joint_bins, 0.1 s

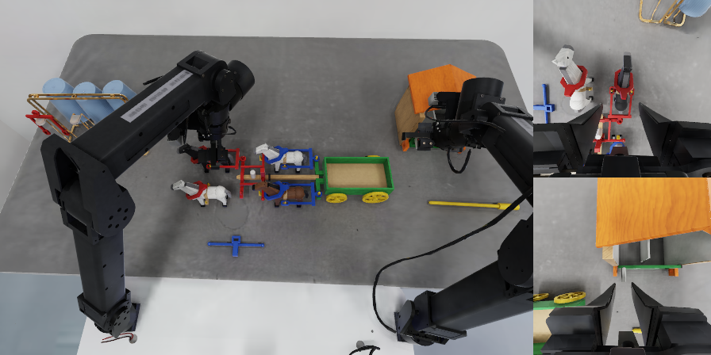R joints -11 99 71 -35 -5 -9, 404 -376 90, 43 -1 -91, -3 -100 0, 26. L joints -29 121 111 -81 -12 -127, 363 130 114, 6 20 -98, 99 11 8, 60. Camera 3 -16 717, 43 3 -90, 3 -100 -2

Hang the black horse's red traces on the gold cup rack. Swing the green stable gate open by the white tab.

128 128 128 128 128 128 71 127 134 134 125 127 128 166
